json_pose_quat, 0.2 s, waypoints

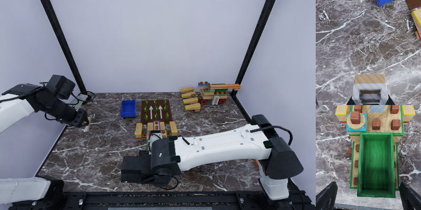R 119 17 155, 72 8 -69, 8 -100 -3, 75. L 245 329 204, 41 -12 -91, -28 -96 0, 31. Camera -179 3 660, 76 1 -65, 0 -100 -1
{"right": {"position": [0.119, 0.017, 0.155], "rotation": [0.028, -0.920, -0.032, -0.390], "gripper": 0.075}, "left": {"position": [0.245, 0.329, 0.204], "rotation": [0.032, 0.966, -0.136, 0.215], "gripper": 0.031}}

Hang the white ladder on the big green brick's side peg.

{"right": {"position": [0.129, 0.008, 0.154], "rotation": [0.014, -0.908, -0.025, -0.418]}, "left": {"position": [0.240, 0.332, 0.201], "rotation": [0.029, 0.969, -0.130, 0.206], "gripper": 0.000}}
